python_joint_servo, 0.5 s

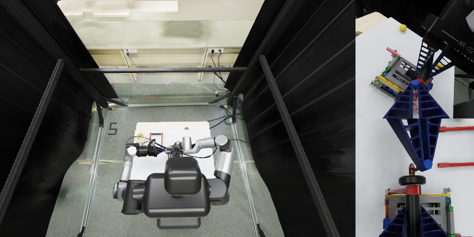R joints -83 -41 98 -105 111 -35 91, 294 42 165, 1 50 -87, 100 -1 1, 18. L joints -5 31 -2 -93 95 75 147, 309 102 207, 16 -91 -39, -82 -34 46, 9. Camera 40 -1 1440, 42 -1 -91, -2 -100 1
right.servo_j([-1.449, -0.715, 1.711, -1.835, 1.930, -0.606, 1.592])
right.gripper.move(0.018)
left.servo_j([-0.094, 0.536, -0.030, -1.617, 1.666, 1.312, 2.571])
left.gripper.move(0.009)

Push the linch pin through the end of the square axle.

right.gripper.move(0.000)
left.servo_j([-0.091, 0.533, -0.032, -1.607, 1.665, 1.311, 2.583])
left.gripper.move(0.000)
